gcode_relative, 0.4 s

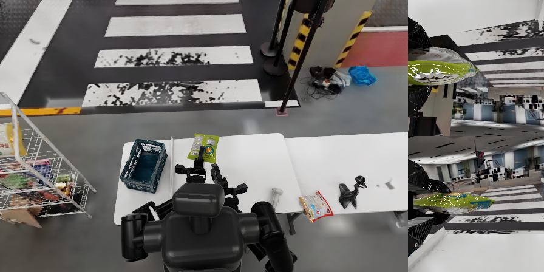R 428 -91 276, 94 22 -27, -30 8 -95, 35. L 570 -41 243, 92 -23 -30, 30 -7 95, 49. Camera -190 -1 1524, 56 -4 -83, -8 -100 -1

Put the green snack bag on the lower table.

T1 G91 G1 X22.7 Y3.9 Z-7.3 A0.2 B0.2 C0.0 S34.5
T2 G91 G1 X-0.2 Y-0.3 Z0.2 A0.0 B0.0 C0.0 S44.9
